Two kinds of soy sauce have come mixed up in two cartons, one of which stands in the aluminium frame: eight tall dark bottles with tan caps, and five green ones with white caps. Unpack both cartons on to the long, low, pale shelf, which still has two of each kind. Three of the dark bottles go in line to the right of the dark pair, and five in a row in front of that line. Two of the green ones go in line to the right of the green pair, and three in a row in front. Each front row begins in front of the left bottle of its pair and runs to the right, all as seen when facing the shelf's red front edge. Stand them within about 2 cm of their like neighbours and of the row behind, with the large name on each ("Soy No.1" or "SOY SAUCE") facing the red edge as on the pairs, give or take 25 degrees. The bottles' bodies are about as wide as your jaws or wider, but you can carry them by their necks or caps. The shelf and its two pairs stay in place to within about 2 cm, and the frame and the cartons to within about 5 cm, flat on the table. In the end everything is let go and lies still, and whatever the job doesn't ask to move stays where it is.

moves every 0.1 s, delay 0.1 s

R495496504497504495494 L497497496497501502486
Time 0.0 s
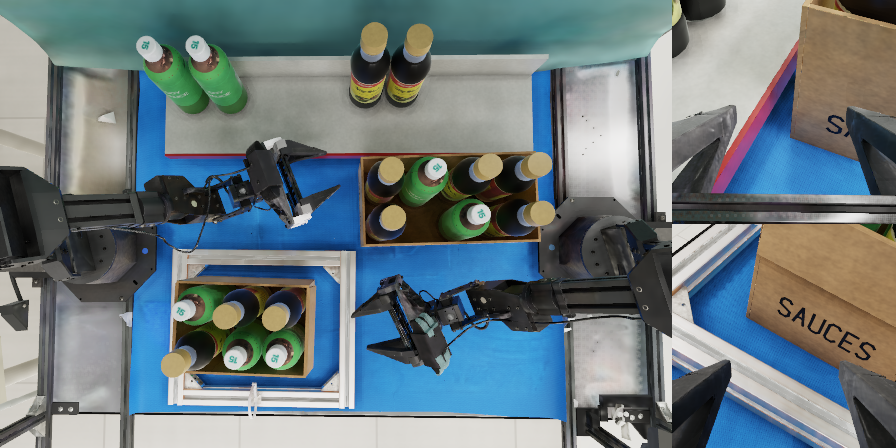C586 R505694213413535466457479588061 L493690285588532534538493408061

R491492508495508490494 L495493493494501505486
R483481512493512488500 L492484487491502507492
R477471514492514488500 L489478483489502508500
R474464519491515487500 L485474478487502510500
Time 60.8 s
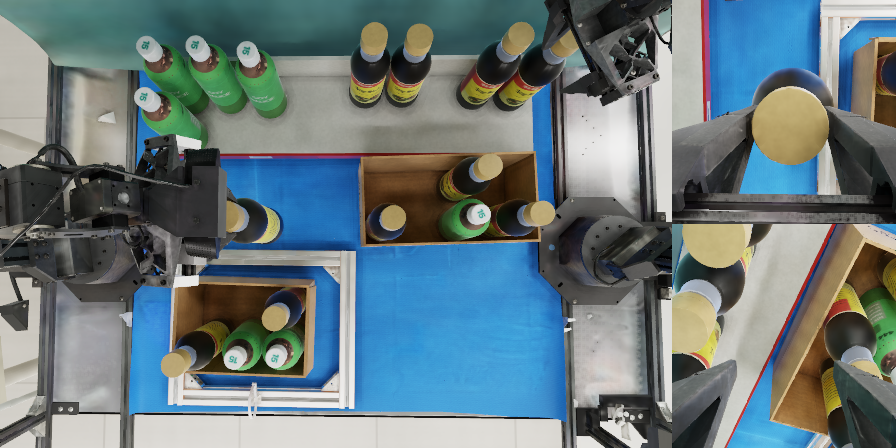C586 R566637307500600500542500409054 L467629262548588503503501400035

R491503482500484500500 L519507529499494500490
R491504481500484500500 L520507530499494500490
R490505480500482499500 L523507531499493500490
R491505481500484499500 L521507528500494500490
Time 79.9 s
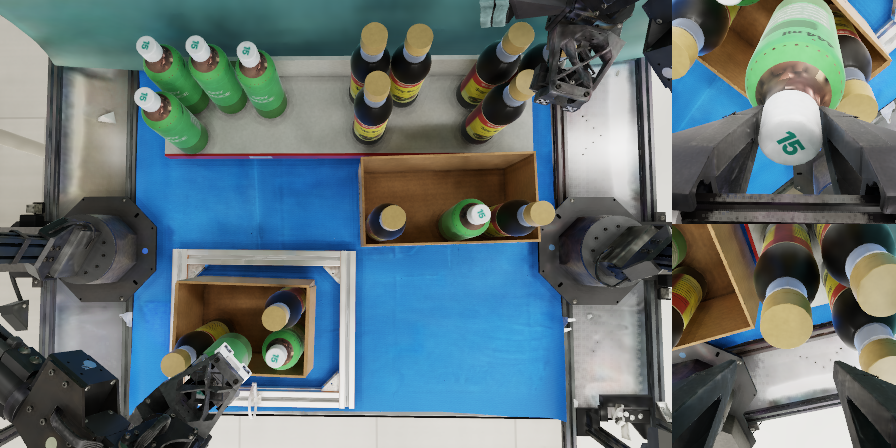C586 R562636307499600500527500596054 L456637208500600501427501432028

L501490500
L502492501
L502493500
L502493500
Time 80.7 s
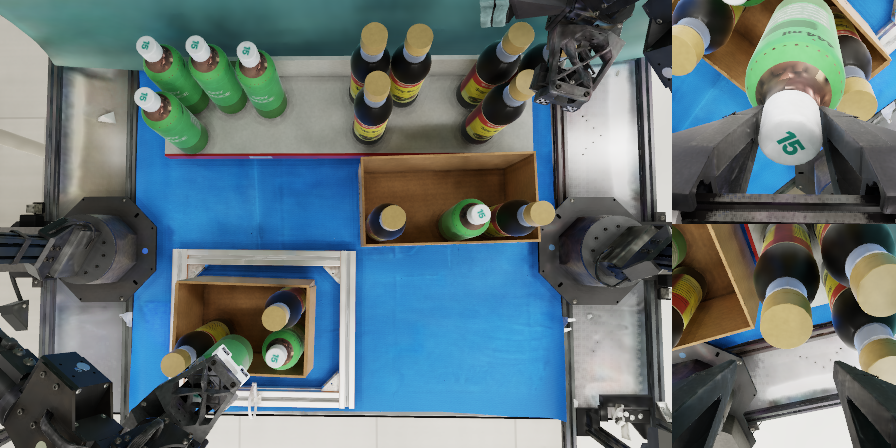C586 R562636307499600500527500596054 L456635208501600501427502432028

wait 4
R496500497 L500498509499494499490
R493500493500499501500 L501497517499489499490
R487501488500497501500 L498498528499483500490
R483501483500495502500 L495501536500479501490
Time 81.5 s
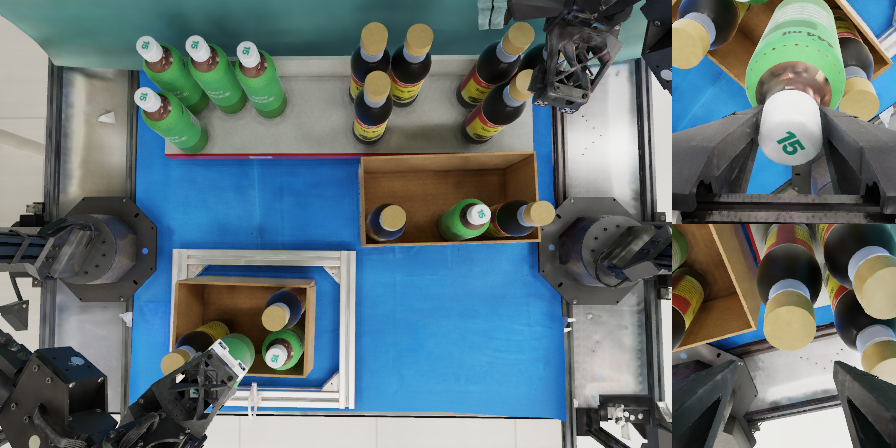C586 R561636306499600500527500596054 L456633210503600500431502428028

R479502479500494502500 L491504541500478501490
R478502476500494503500 L488506543500478501490
R485502482500496502500 L490506531500484501490
R486503482499496502500 L492506531500486501490
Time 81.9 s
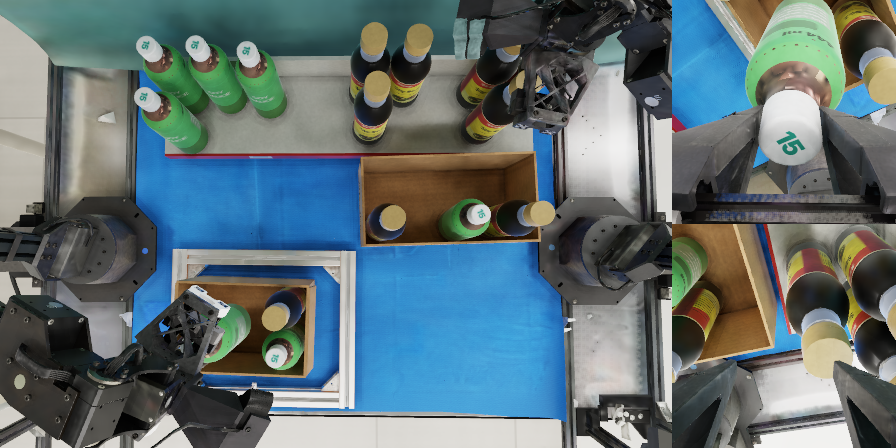C586 R553636300496600500520500598054 L454634223503600501451502413028

R485503480499496502500 L493507535500486501490
R484504479500496502500 L493507538500485501490
R482504477500495502500 L494507542500484502490
R482504477500495502500 L494507543500484502490
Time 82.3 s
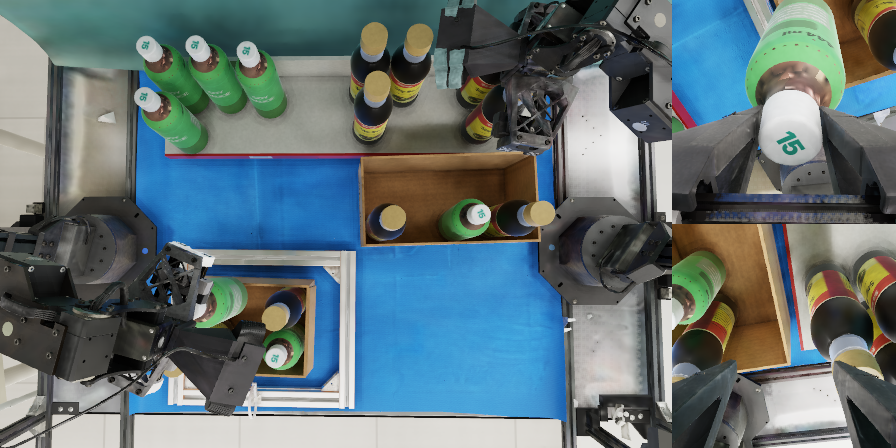C586 R547637294493600500515501599054 L452634234503600501465502407028

R481504477500494502500 L493507543500484502490
R481506476499494502500 L494507544500484502490
R480507476499494502500 L494508544500484502490
R480508476499495501500 L495509543500484502490
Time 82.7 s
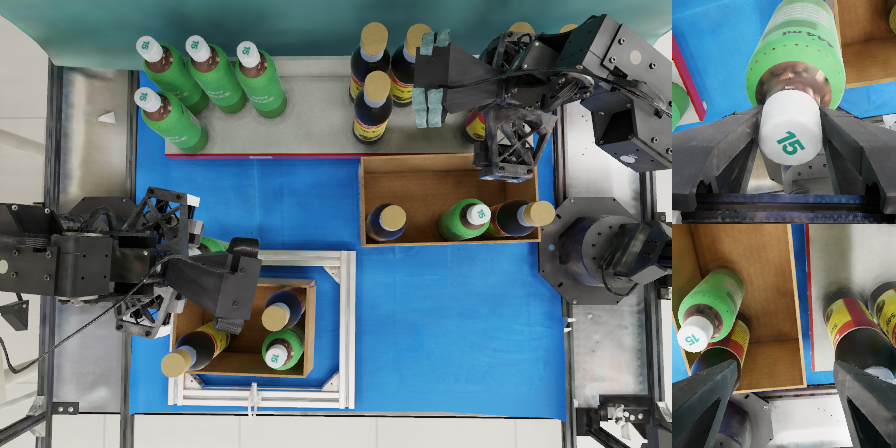C586 R541637287490599500508500600054 L450635249503600501483502402028

R479509476499495501500 L495509543500484502490
R479510476499495501500 L495510543500485502490
R480509477500495502500 L495512543500485502490
R480509478500495502500 L495514543500485502490
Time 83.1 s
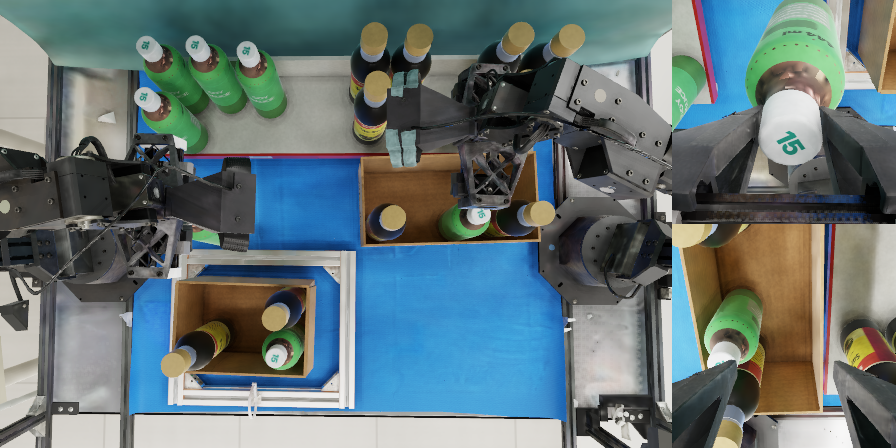C586 R533639279487599499501501600054 L449636263503600502500502400028

R480510478500495502500 L495516542499485502490
R481511479499495501500 L496518542499485503490
R483511480499496501500 L496520542499484503490
R484511481500496501500 L495521542499484503490
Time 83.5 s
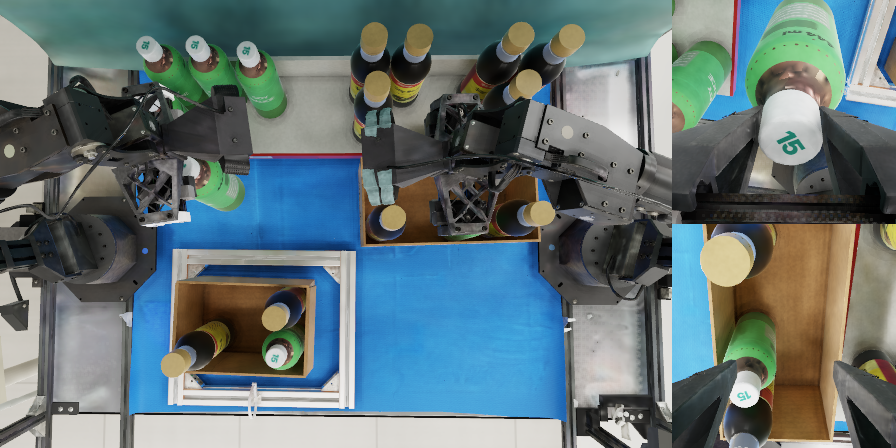C586 R527641272484599499495500600054 L448639278504600503518502402028

R484511482500496501500 L495522541499485503490
R485512483500496501500 L494523541498484503490
R486514485 L494525540498483502490
R489512486500498500500 L493525537498484502490
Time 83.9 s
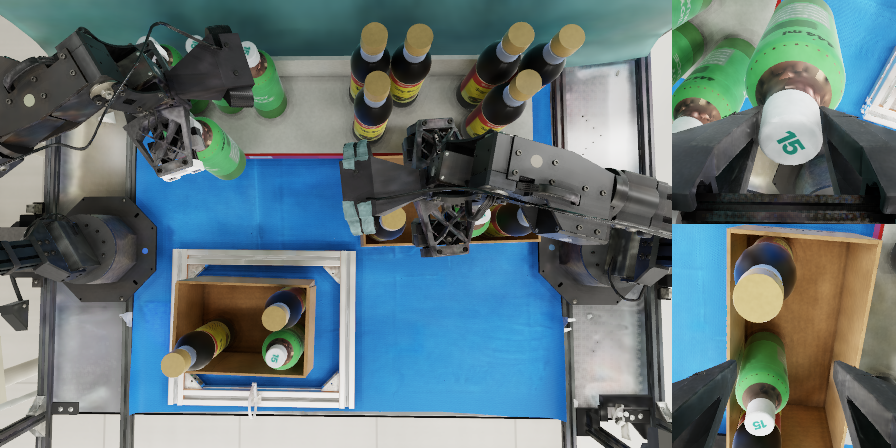C586 R520644266482598498489500599054 L447644293503600503537502407028

R491514489 L493524530498485502490
R494514491500498499500 L494523524498486502490
R496513493 L495521519498488502490
R497512494 L495519515498490502490
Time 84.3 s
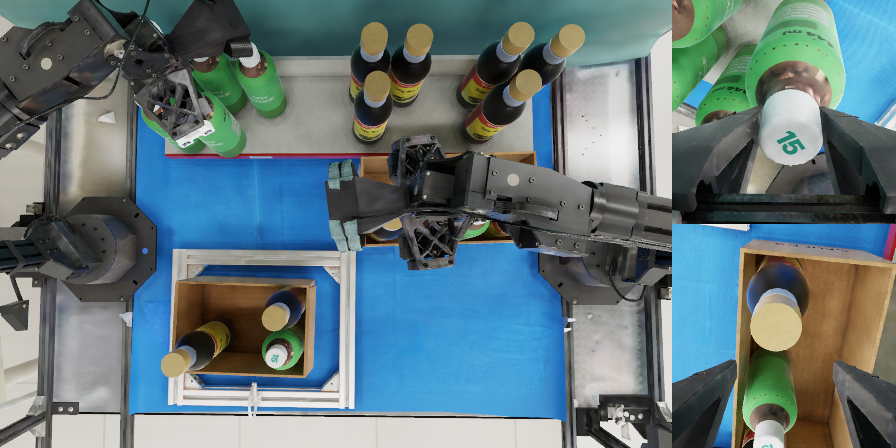C586 R517647263481598498487500599054 L445650302502600504551502414028

R499509496 L495515511498492502490
R500510497 L494515508498493502490
R501511498 L494515506498493502490
R501512498 L493516505498492502490
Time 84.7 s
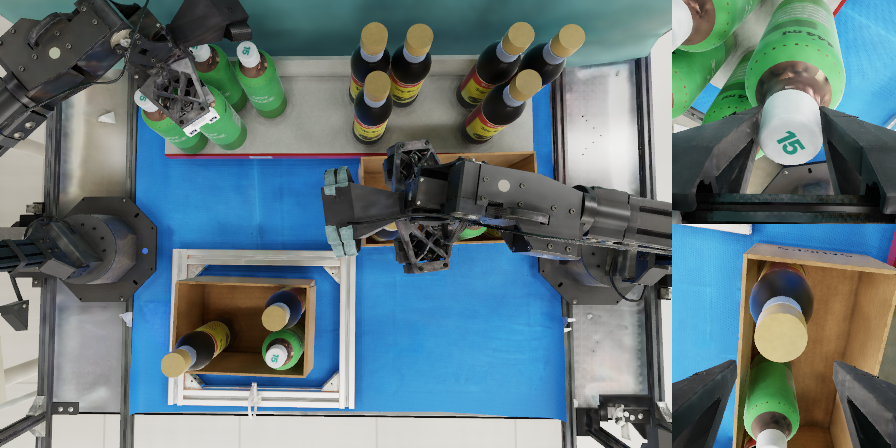C586 R517649262481598498486500599054 L445652305502600504556502417028

R501512498 L493516505498492502490
R501512498 L493516505498492502490
R502512498 L494515504498493502490
R502509498 L495512503498495502490
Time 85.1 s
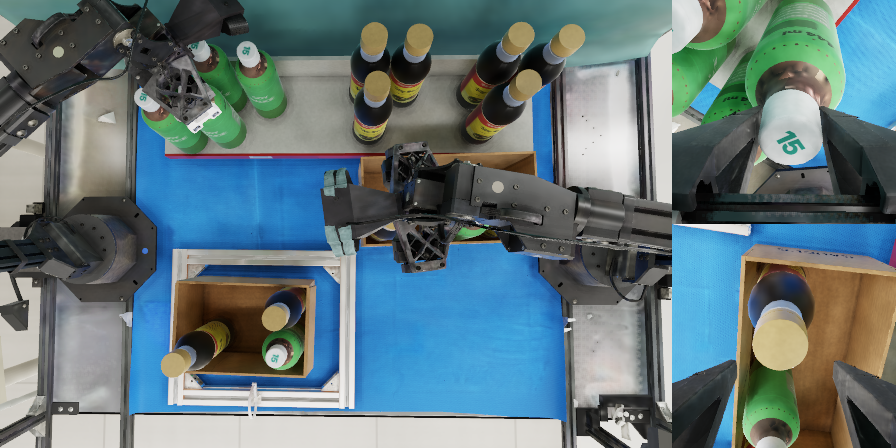C586 R516652262482598498487500599054 L444655306502600504563502422028

R502506498 L496510502498497502490
R502504498 L496509501498498502490
R502504498 L496508501498498502490
R502504498 L496508501498498502490
R502504498 L496508501498498502490
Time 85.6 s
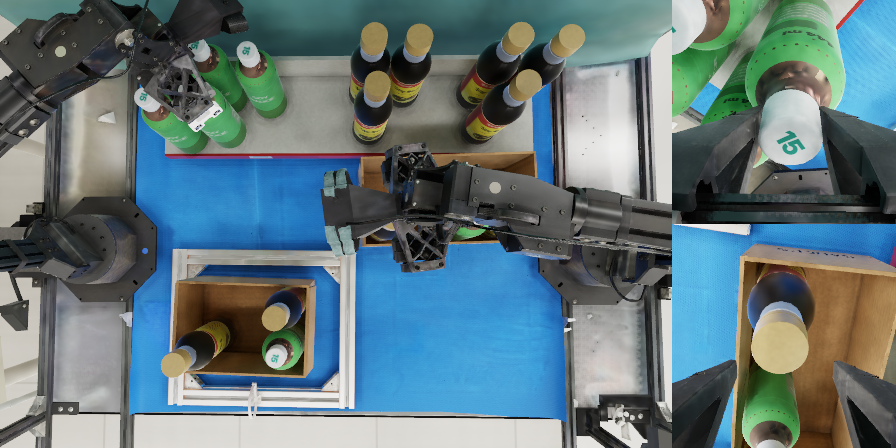C586 R517653262482598498487500599054 L443656306501600503564502423028

R501502498 L497506501
L498503501
hold
hold
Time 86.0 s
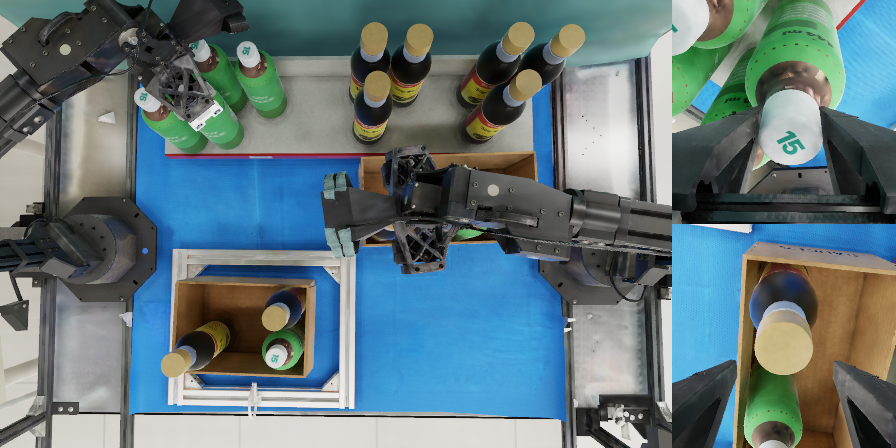C586 R517654262483598498487500599054 L443657307500600502565502424028

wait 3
R500510500
R499521499
R499526500 L500505500
R499526500 L501510500
R499520500 L501512500
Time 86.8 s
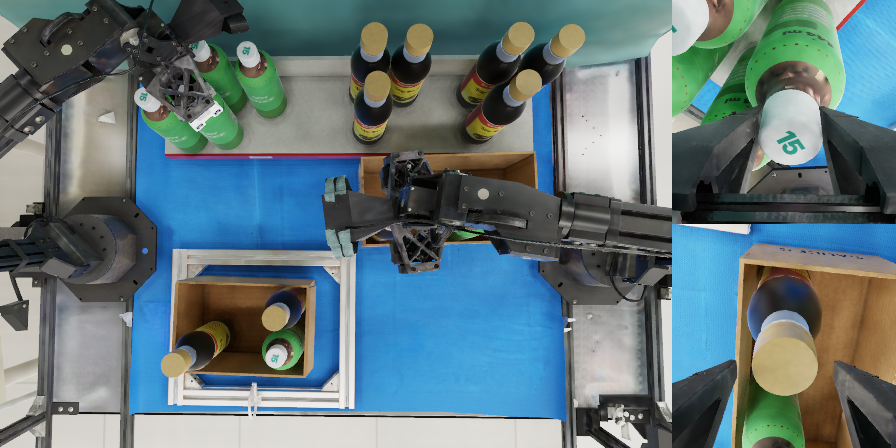C586 R517661262482598498487500599054 L443659307499600502565502424028

R499515500 L501511500
R500510499 L501509500
R500506500 L501506500
R499504500500499500460 L501504500500500499519
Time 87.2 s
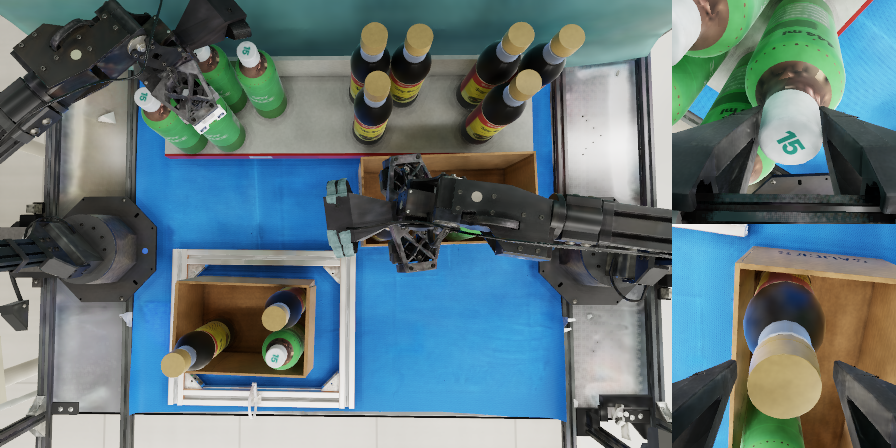C586 R517665262482598498487500599054 L443661307500600502565502424028

R499503500500499500460 L501503500500500500519
R499502500500499500460 L500502500500500500516
R500502500500499499466
R500502500500499499466 L500502499
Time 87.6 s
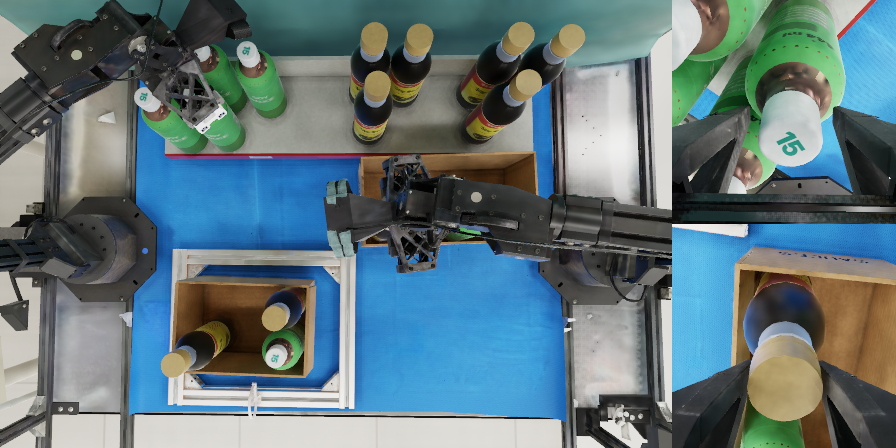C586 R517665262482598498487500599035 L443662307500600502565501424046

R500501500500499500466
hold
R500496500 L500488500
R500491500 L499476499
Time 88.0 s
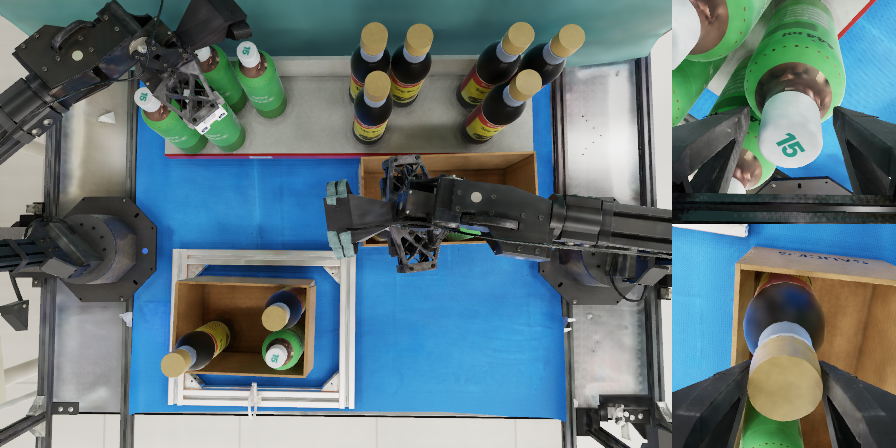C586 R517665262482598498486500599035 L443662307500600502565501424046

R500476500 L500462500
R499463500 L501455501
R498451501 L501462501
R496446501500501504490 L501472501
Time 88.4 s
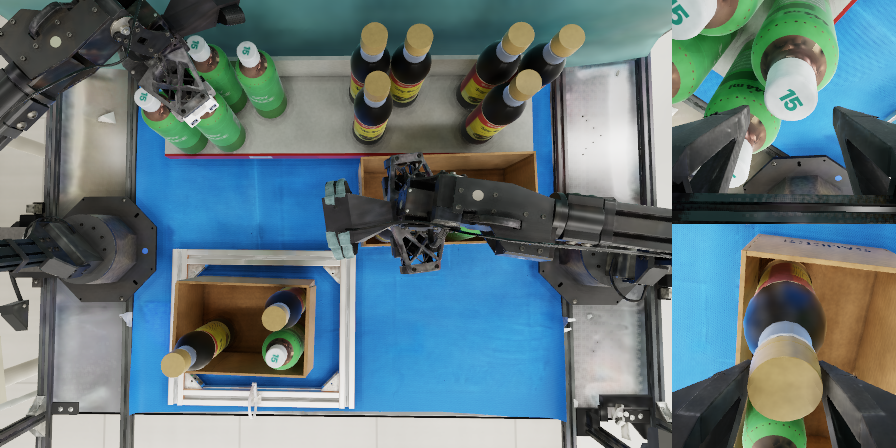C586 R518660261486599497486501599035 L442651307499600501565501424046

R497451501500501503490 L501481501
R498452502500501503490 L501488501
R498453502500502503490 L502493502
R498454502500502504490 L502495502
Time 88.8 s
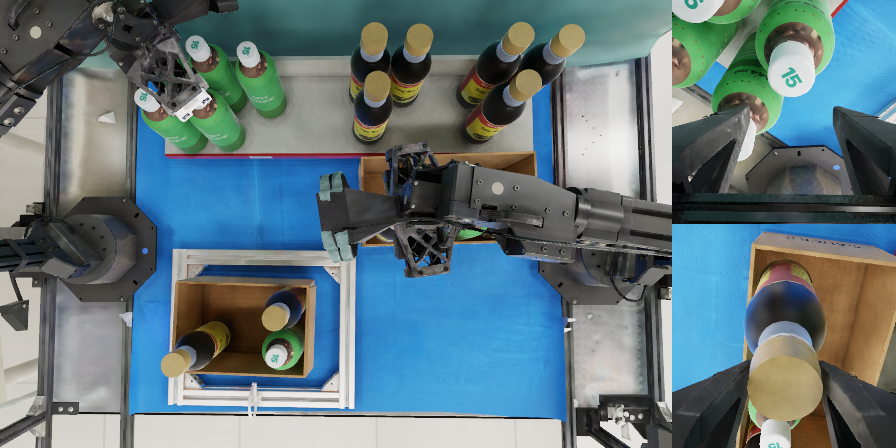C586 R517646261486599497485501599035 L442646306499600501565501424046

R499466502501502504490 L502495501
R499470502501501504490 L502496501
R500472502500501503490 L502497501
R500471502500502503490 L501498501
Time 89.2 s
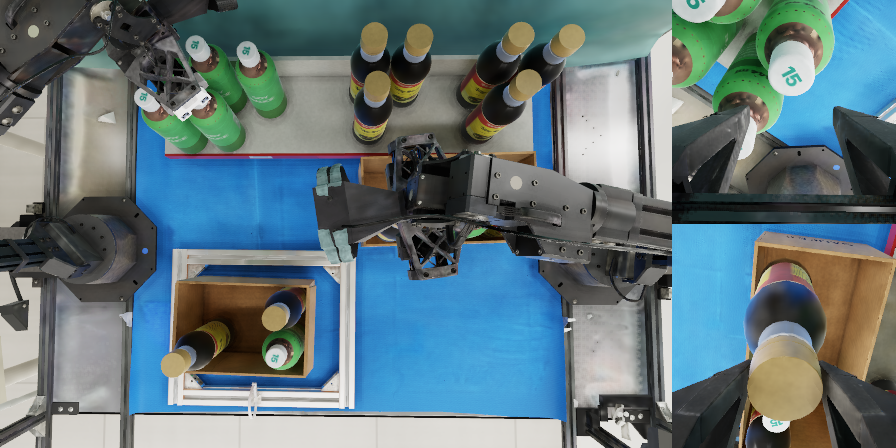C586 R517637261486599497485501599035 L442645307500600502565502424046

R500475502500502503490
R500477502501502504490
R500479502501501504490
R500480502500501504490
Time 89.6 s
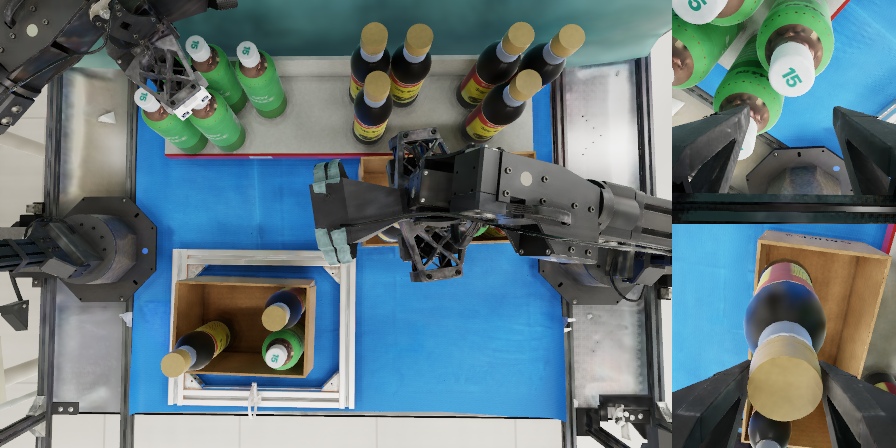C586 R517632261486599497485501599035 L443645307500600502565502424046

R501480502500501503490
R501480502500502503490
R501482502500502503490
R501485502500502504490
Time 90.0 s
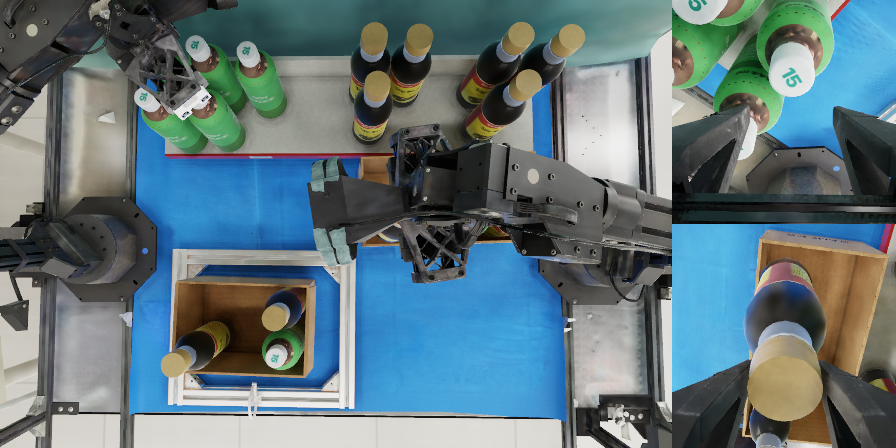C586 R517629261486599497485501599035 L443645307500600502565502424046

R500488502501502504490
R500489502501501504490
R501489502500501504490
R501489502500502504490
R501490501500501503490
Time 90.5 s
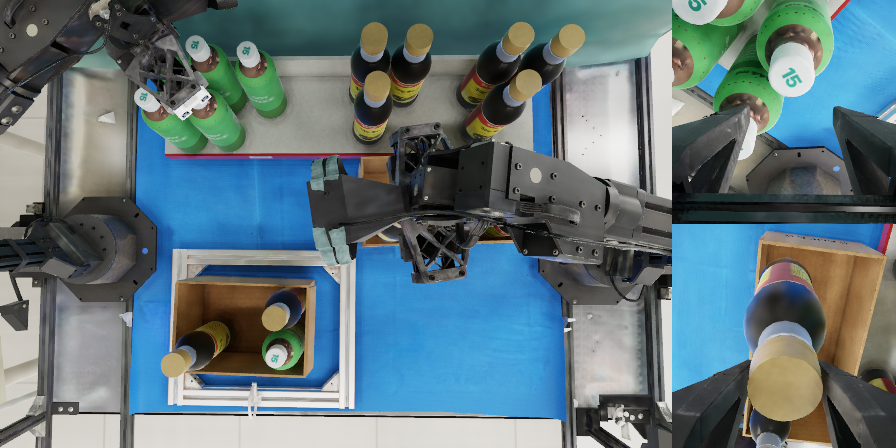C586 R516628261485599497485501599035 L443645307500600502565501424046

R501492502
R502494502
R503496501
R502496500
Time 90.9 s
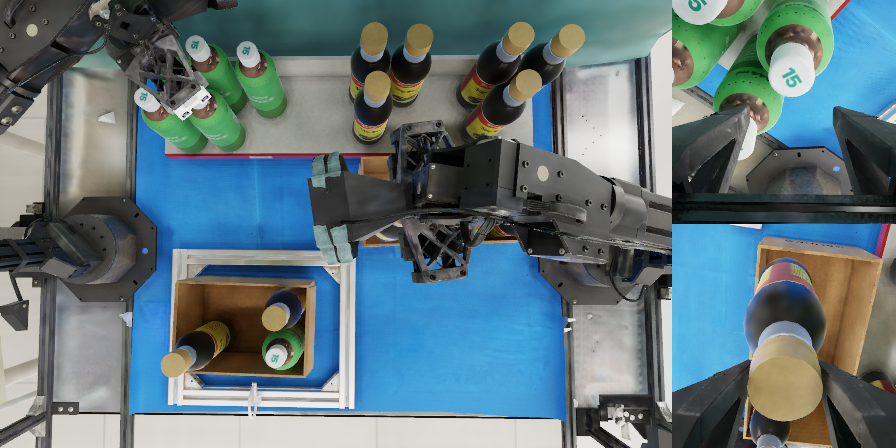C586 R516627261484599497486501599035 L443645307500600502565501424046

R502497500
R501498500
hold
hold
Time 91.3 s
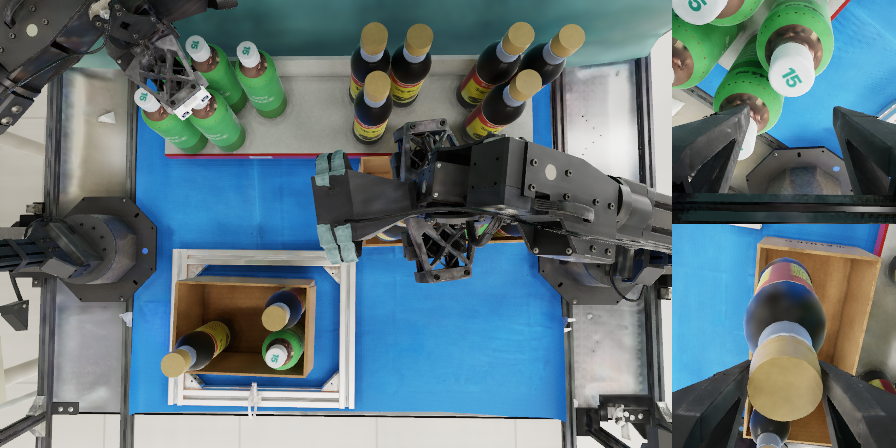C586 R516626261483598497486501599035 L443645307500600502565501424046

hold
R503498509500501500490
R505496517501503500490
R509494529501504500490
R511493537501505500490
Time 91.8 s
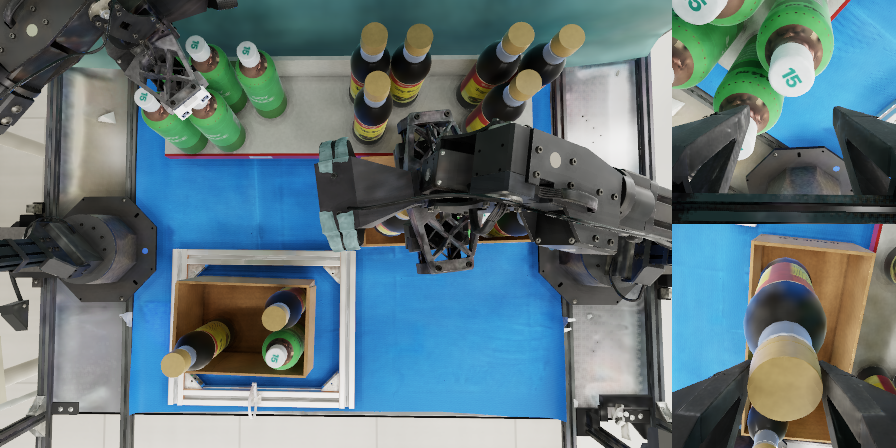C586 R518625266483598498489501599035 L443645307500600502565501424046

R508496527500504500490
R509496527500504500490
R509496529500504500490
R508497526500503500490
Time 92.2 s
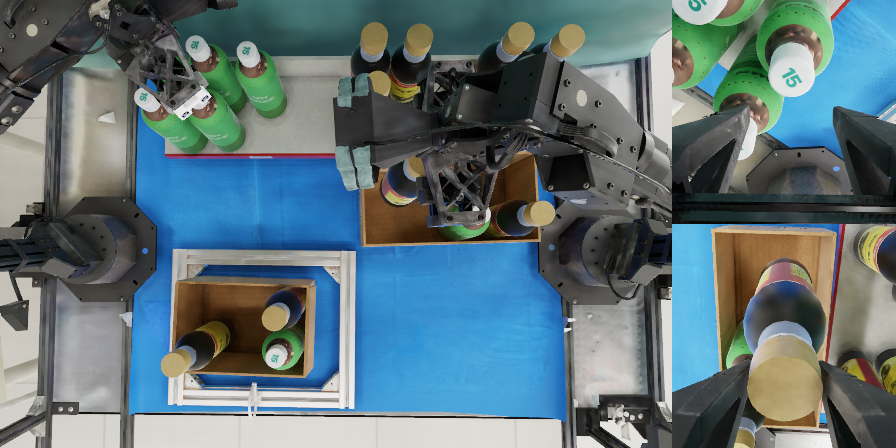C586 R521623277482598499495500600035 L443645307500600502565501424046

R509499533500505500490
R509502535500505499490
R507503529500505499490
R506508532499506498490
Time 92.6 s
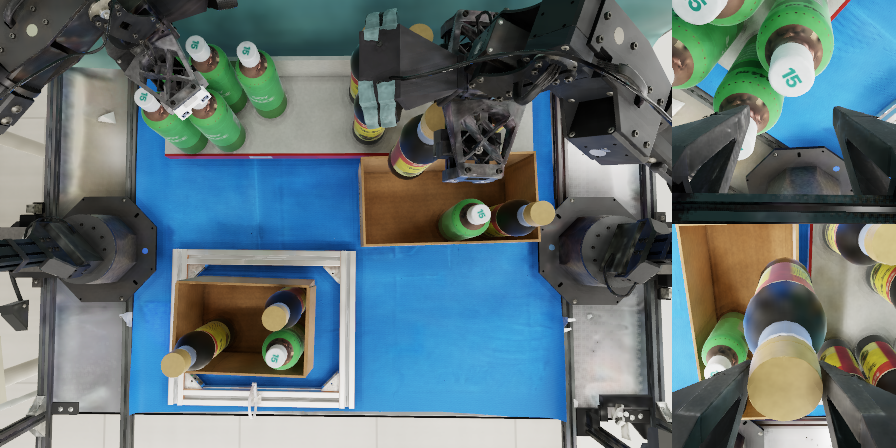C586 R525621287481598501501499600035 L443645307500600502565501424046

R505513535499506498490
R502512526499504498490
R501517525499505498490
R499523524499506498490
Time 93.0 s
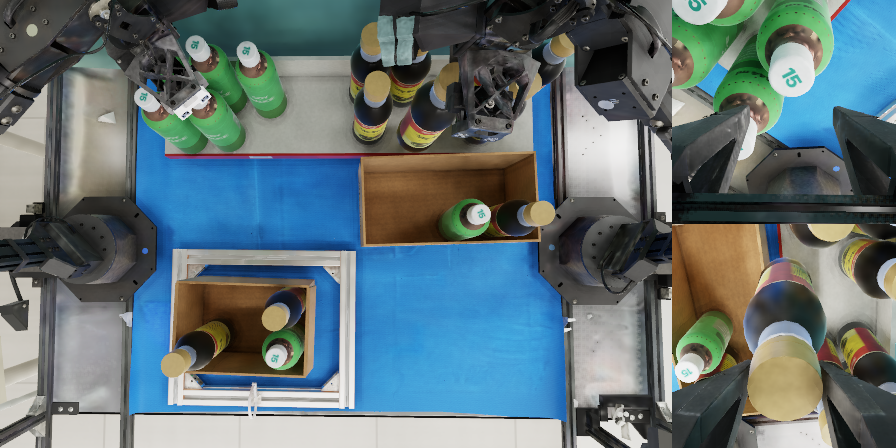C586 R529622297481598503509499600035 L443645307500600502565501424046

R498530524498507498490
R499535525498508497490
R499539519498508497490
R498541513498507497490
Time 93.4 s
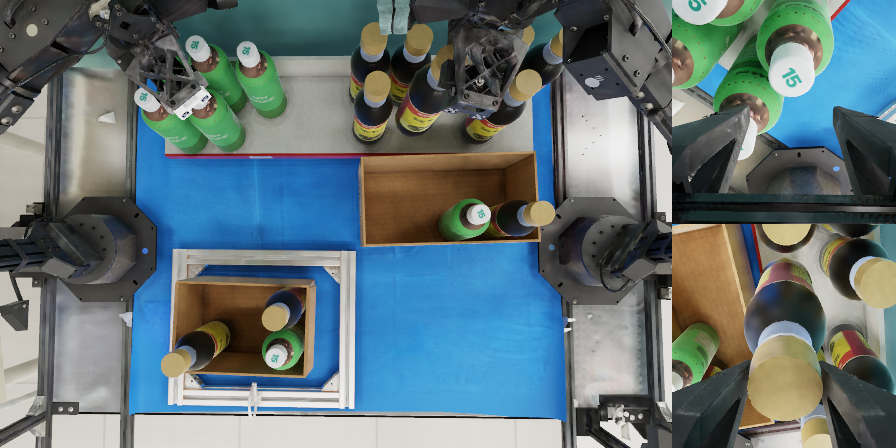C586 R529629305481598504518499598035 L443645307500600502565501424046

R498530505498504498490
R498525501499503499490
R499522499
R499522499499503499490
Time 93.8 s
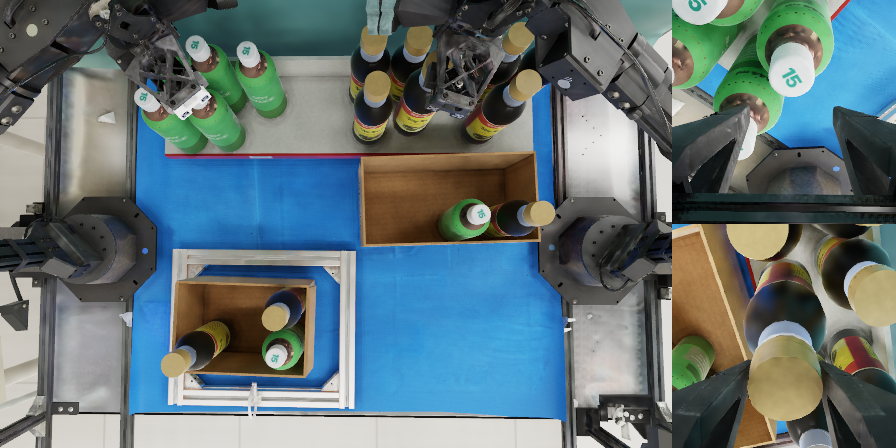C586 R528639307482598504523500597035 L443645307500600502565501424046

R500518499
R500516498
R500513498
R500513498500501500490
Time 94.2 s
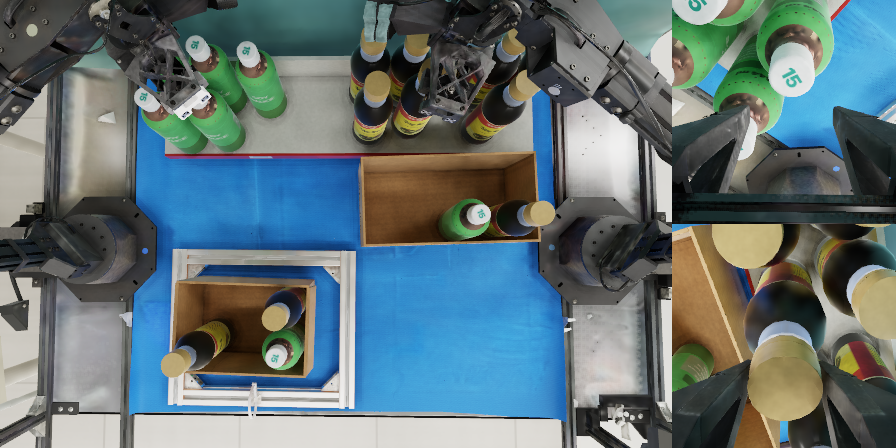C586 R528644307483598504526500597035 L443645307500600502565501424046

R500512497
R500512497
R499512497
R500510497
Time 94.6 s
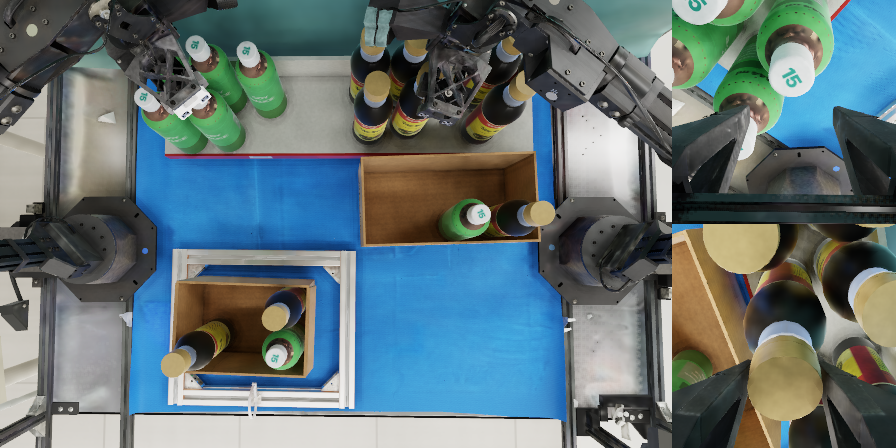C586 R528647308482598505527500596035 L443645307500600502565501424046

R500507497
R500505497
R500504497
R500504497
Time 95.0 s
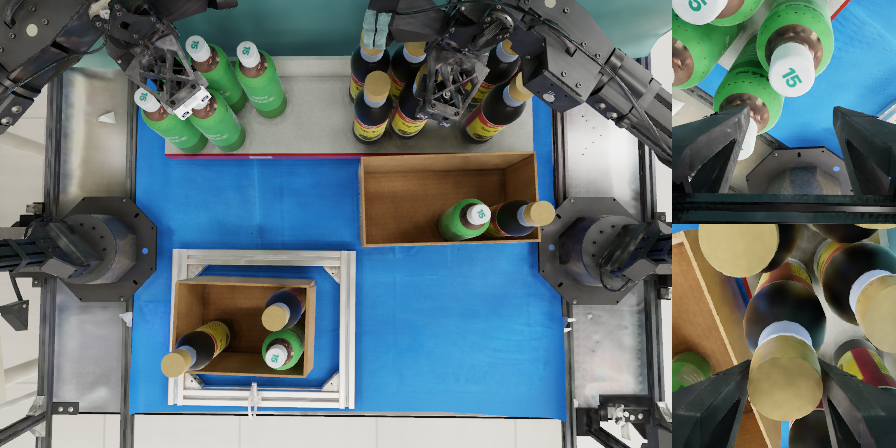C586 R528648308482598505527500596035 L443645307500600502565501424046

R500503497
R499501497
R499500498
hold
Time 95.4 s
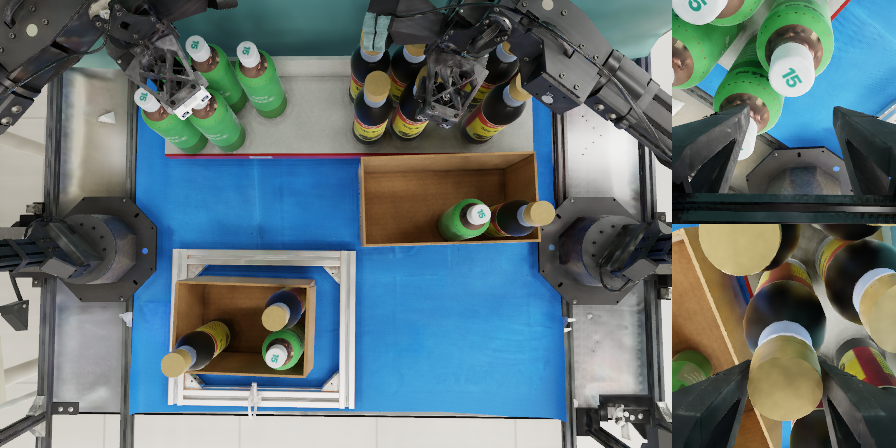C586 R528649307483598505527500596035 L443645307500600502565501424046

hold
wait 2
R499506500
R499511500
R499514500
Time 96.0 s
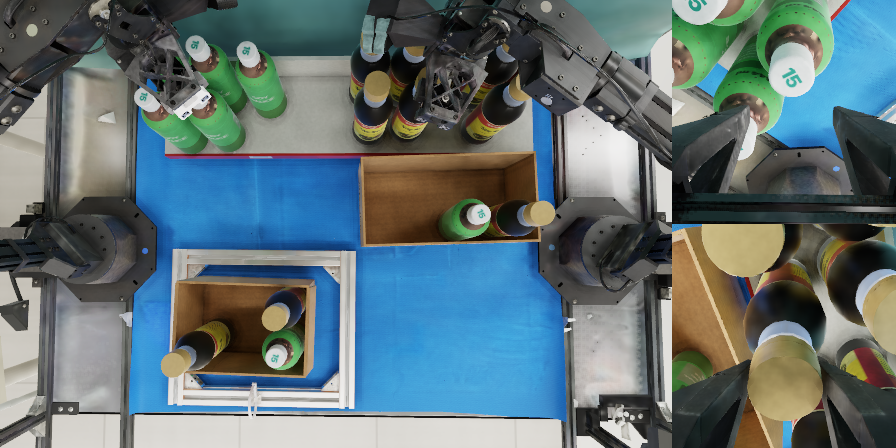C586 R528650307483598505527500596035 L443645307500600502565501424046

R499513500
R500509500
R500506501
R500505501500501499520
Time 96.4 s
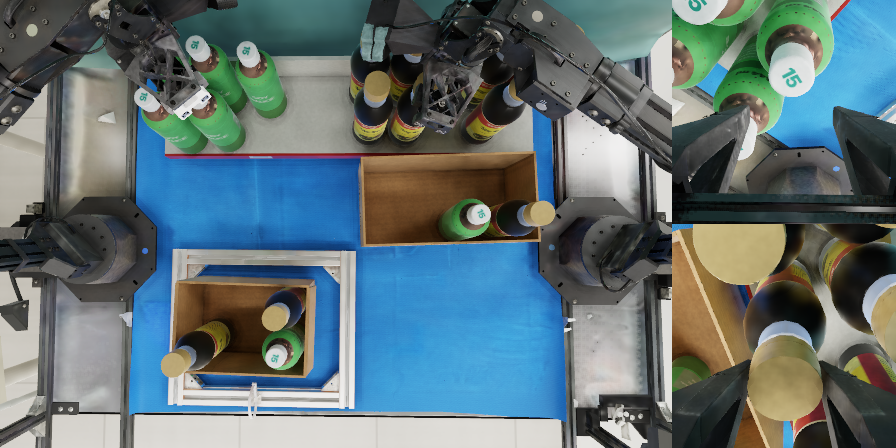C586 R528653307482598505527500596035 L443645307500600502565501424046

R500505501500501499520
R499505501499500499517
R500506501
R499508501
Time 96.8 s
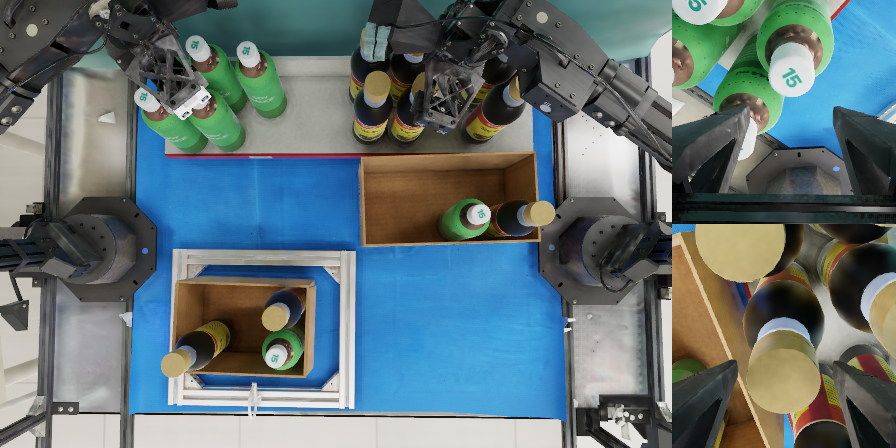C586 R528653307481598506527500596053 L443645307500600502565501424046

R500508502
R500507502
R500494501
R500480501
R500466501
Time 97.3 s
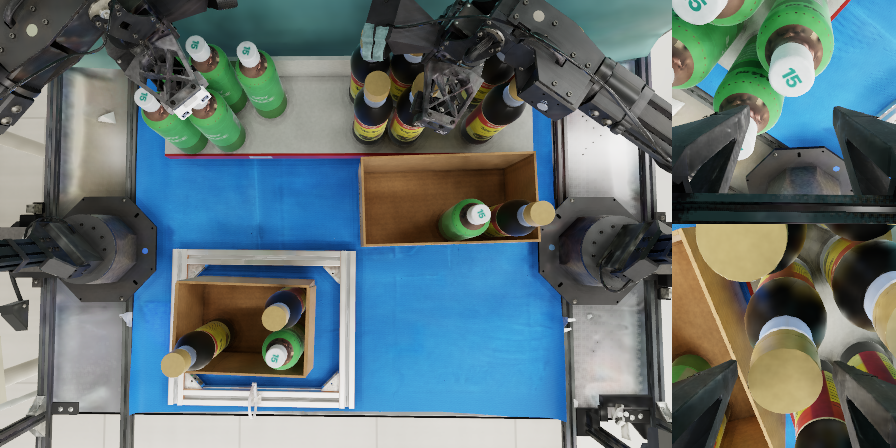C586 R528650306483598504527500596053 L443645307500600502565501424046

R499460501
R499466501
R500474502
R507487494500506499500
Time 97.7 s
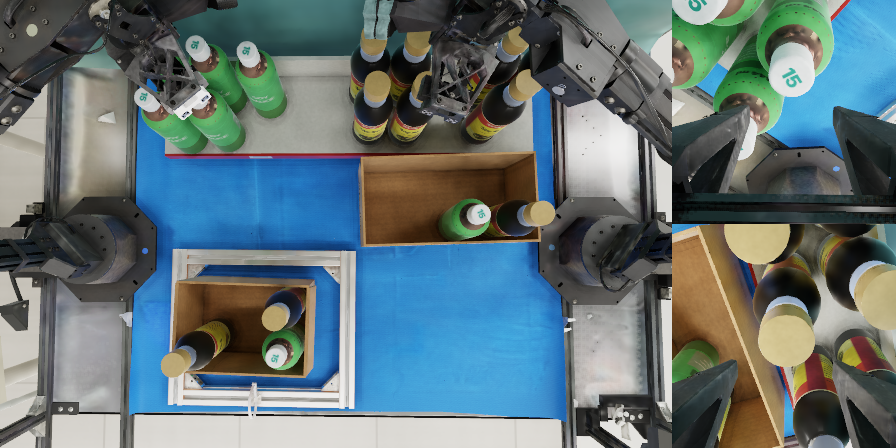C586 R528639306483598504526500597053 L443645307500600502565501424046

R514496486499511498500
R522500477499514498500
R527502471498515498500
R522502476499512498500
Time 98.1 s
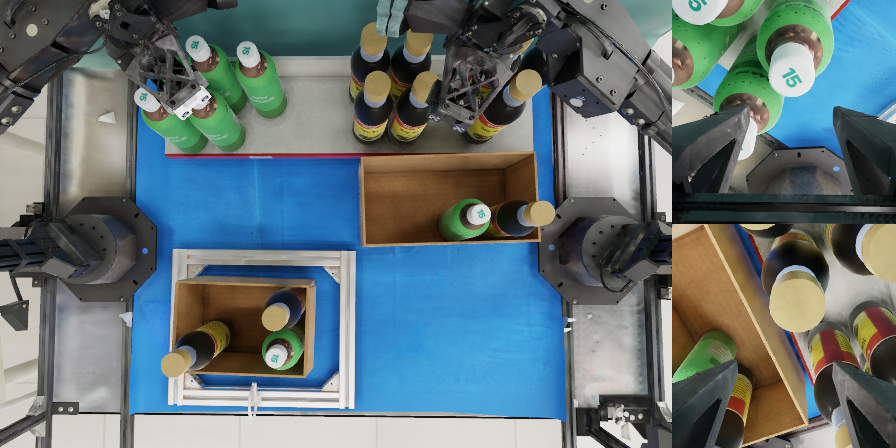C586 R533638301486599505540501592053 L443645307500600502565501424046

R524504476499512498500
R526506473498513498500
R528505471498514498500
R529507471498514497500
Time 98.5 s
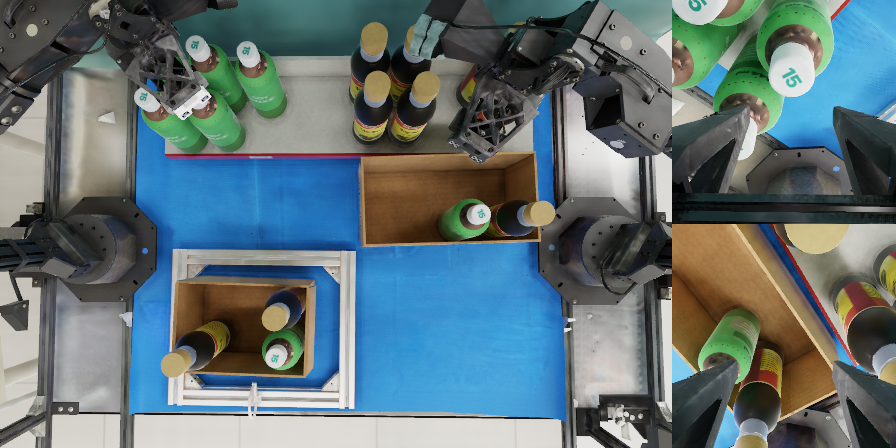C586 R542639292489599505555502584053 L443645307500600502565501424046

R530508471498514497500
R530509470498513497500
R521508479498509497500
R521509480498509497500
